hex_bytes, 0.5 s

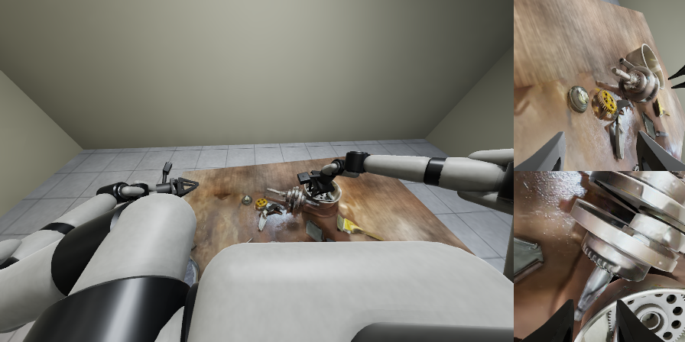R 245 547 395, -24 97 -2, -12 0 99, 26. L -265 498 399, 82 33 47, 51 -79 -34, 44. Base. Camera 679, 0 72 70, 100 0 0

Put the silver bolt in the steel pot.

A976CF89F8668066ADB318008008008008008007D5800800800
